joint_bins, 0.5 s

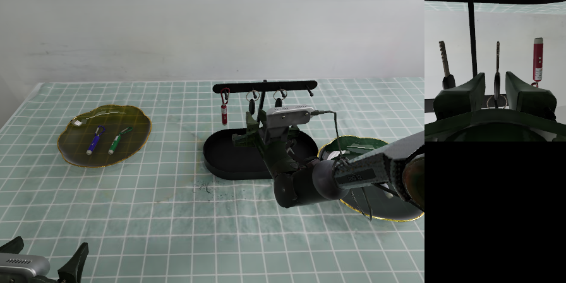R joints 34 120 -55 25 -59 -11, 479 -73 130, 98 21 -6, -21 98 0, 25. L joints -6 1 1 -2 24 2, 172 280 124, 93 -7 -36, 9 100 3, 100. Camera 8 23 527, 70 1 -71, 0 -100 -1

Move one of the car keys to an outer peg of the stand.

125 134 115 126 135 126 66 128 128 128 128 128 128 255
